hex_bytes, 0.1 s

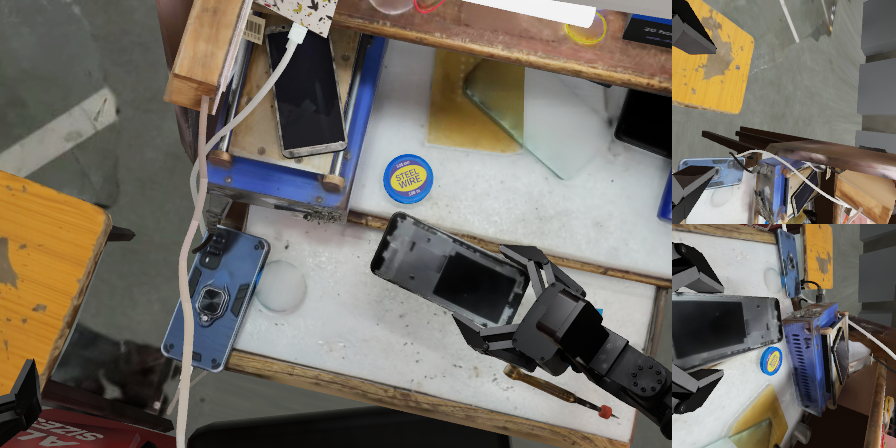R 158 906 96, -66 53 53, 58 -8 81, 81. L -324 766 25, 13 60 79, 99 -2 -15, 107. Camera 995, 0 98 18, 100 0 0

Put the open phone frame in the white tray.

7EC7567FB82180C7FCA0E800800800800800800000
